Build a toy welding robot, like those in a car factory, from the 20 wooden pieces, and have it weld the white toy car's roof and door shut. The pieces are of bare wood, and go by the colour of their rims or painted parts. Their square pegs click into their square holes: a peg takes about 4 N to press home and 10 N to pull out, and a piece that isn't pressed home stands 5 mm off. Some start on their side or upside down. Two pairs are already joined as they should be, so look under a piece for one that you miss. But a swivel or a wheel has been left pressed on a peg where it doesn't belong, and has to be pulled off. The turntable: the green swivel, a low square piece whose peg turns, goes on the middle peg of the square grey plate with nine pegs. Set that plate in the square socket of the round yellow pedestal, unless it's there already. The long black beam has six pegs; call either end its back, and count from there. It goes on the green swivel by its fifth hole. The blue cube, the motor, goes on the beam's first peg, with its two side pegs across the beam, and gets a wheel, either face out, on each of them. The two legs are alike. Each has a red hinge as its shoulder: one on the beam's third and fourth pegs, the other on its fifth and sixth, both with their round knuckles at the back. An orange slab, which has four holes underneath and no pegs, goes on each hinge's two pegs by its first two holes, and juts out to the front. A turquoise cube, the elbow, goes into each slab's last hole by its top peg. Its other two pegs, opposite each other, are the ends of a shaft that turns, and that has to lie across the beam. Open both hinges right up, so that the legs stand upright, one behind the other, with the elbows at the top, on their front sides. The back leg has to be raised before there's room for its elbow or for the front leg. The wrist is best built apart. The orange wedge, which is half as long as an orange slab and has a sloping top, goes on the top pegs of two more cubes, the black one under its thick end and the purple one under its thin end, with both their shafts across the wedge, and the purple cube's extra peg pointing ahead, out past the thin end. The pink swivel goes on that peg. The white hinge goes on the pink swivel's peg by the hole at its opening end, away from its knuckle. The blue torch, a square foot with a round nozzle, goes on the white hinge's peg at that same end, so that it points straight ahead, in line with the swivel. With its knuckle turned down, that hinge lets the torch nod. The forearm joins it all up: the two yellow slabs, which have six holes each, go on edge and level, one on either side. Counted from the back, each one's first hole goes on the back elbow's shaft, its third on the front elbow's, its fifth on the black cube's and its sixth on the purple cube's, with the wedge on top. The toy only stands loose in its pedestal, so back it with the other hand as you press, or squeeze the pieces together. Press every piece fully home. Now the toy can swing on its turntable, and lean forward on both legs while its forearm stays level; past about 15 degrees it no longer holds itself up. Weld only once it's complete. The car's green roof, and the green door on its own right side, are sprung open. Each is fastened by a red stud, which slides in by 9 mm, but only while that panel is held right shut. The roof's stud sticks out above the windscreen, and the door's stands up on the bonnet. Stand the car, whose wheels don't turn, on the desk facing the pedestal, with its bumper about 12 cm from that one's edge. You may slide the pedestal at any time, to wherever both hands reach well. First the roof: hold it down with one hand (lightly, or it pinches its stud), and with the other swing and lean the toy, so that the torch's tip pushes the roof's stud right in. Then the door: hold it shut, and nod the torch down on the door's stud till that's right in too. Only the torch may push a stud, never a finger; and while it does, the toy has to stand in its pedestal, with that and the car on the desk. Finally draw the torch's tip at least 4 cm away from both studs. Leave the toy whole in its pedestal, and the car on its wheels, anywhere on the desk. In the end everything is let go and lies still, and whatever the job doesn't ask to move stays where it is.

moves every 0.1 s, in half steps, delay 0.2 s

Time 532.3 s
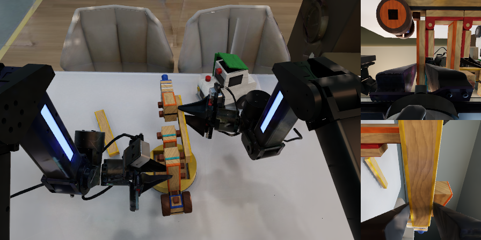C549 R496631373402499521501400499031 L493640332596527512488499599015

R499500494
R499500492
R499500492
R499500494
R499500494
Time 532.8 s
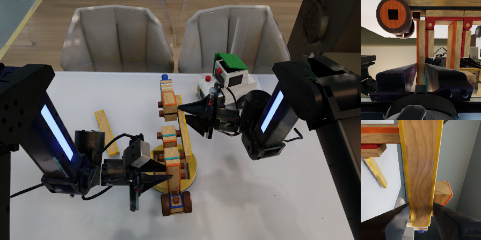C549 R496631373402499521501400500031 L493640332596527512488499599015

R499500494
R499500496
R499500496
R499500496
R499500496
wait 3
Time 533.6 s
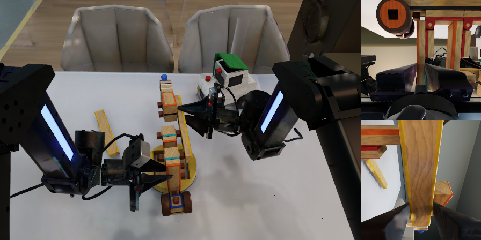C549 R496630372402499521501400499031 L493640332596527512488499599015

hold
R502500498
hold
R500500498
R502500498
R502498500
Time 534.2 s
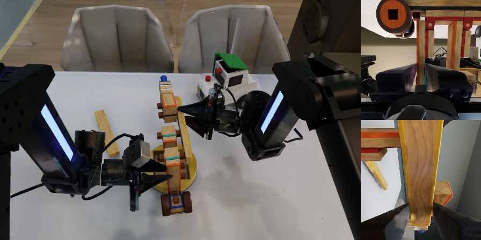C549 R496631372402499520501400500031 L493640332596527512488499599015

R502498498
hold
hold
hold
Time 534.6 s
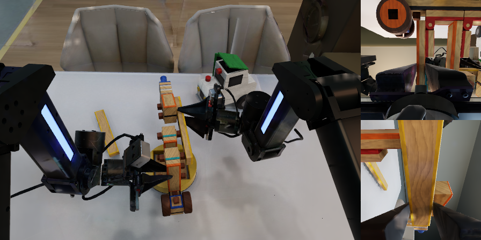C549 R496631371402499520501400500031 L493640332596527512488499599015

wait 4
R502500502
R501500504
R501500506502502500490
R501500506
R501502506
R501502508500504500490
R501502508
R501502508
R501502508
R501502508
R501502508
R501502508
R501502506
hold
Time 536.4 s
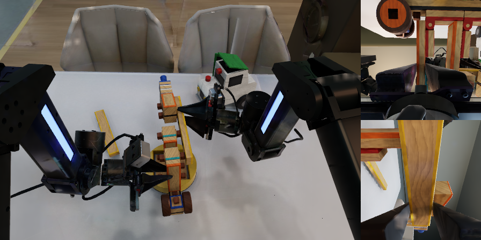C549 R496630372402499521501400499031 L493640332596527512488499599015

hold
hold
hold
hold
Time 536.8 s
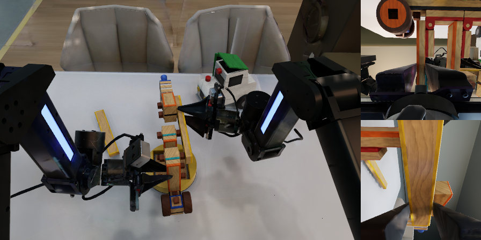C549 R496630372402499521501400499031 L493640332596527512488499599015

R500502498500502500490
hold
R498502498500504500490
R496502497
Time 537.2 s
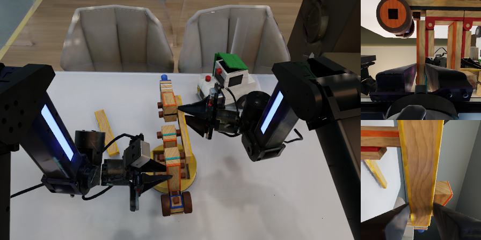C549 R496630372402499522501400499031 L493640332596527512488499599015

R494500497
R495500495
R495500493
R495500491
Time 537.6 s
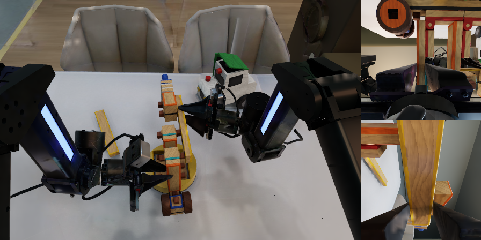C549 R497631373403499525501400499031 L493640332596527512488499599015

R495500491
R495500491
R495500491
R495500491
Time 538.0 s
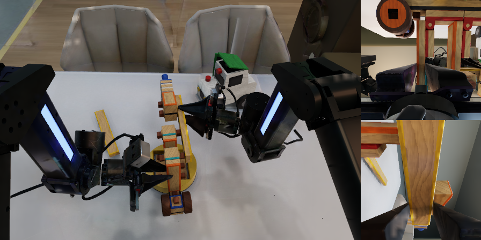C549 R497631373403499525501400499031 L493640332596527512488499599015

R495500493
R497500496
R499500496
hold
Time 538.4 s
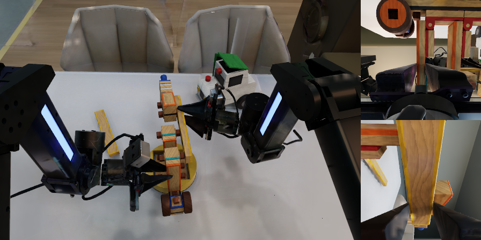C549 R496631373403499525501400499031 L493640332596527512488499599015

hold
R506500503
R507500505
R508500503
